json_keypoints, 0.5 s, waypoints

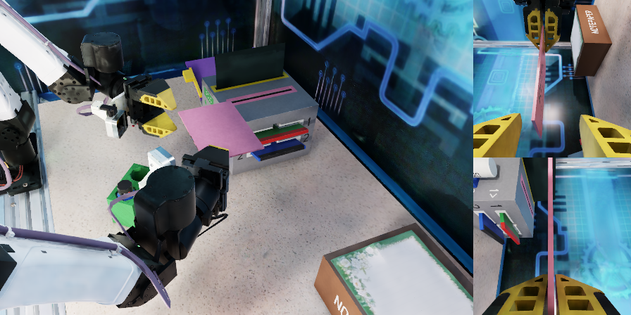R 349 -68 221, 70 72 0, 0 0 100, 2. L 307 84 206, 47 -88 -3, -4 1 -100, 45. Camera 160 -514 658, 32 67 -67, 91 -41 3
{"right": {"points": [265.6, -154.0, 221.1, 349.0, -67.7, 210.1, 349.0, -67.7, 232.2]}, "left": {"points": [250.6, 189.8, 209.8, 305.3, 84.1, 174.0, 307.9, 83.4, 239.0]}}

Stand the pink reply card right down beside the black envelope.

{"right": {"points": [265.6, -154.0, 221.1, 349.0, -67.7, 211.1, 349.0, -67.7, 231.1]}, "left": {"points": [270.2, 163.8, 221.4, 329.2, 59.0, 189.0, 329.0, 59.5, 255.5]}}
